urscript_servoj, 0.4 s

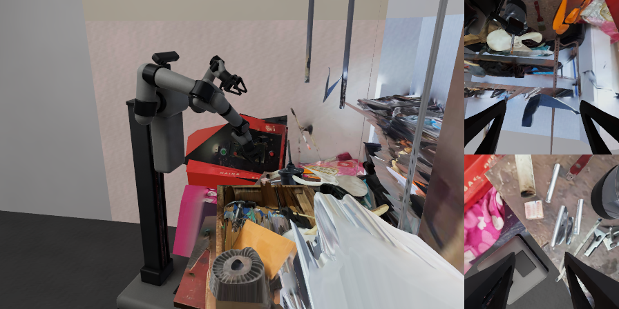R joints -82 0 -103 -80 109 25 19, 386 133 125, 25 32 -91, 79 -61 0, 58. L joints 35 70 115 -141 24 -68 -89, 274 253 450, 79 -1 -61, -1 100 -3, 89. Camera 831 -1383 745, -33 88 -34, 94 35 0
servoj([-1.4310, 0.0028, -1.8036, -1.3899, 1.8988, 0.4286, 0.3266]) # right
rq_move(90) # right
servoj([0.6063, 1.2208, 2.0130, -2.4654, 0.4160, -1.1826, -1.5522]) # left
rq_move(2) # left

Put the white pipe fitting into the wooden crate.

servoj([-1.7697, 0.3264, -1.9819, -1.8228, 2.0094, 0.1259, 0.3360]) # right
rq_move(87) # right
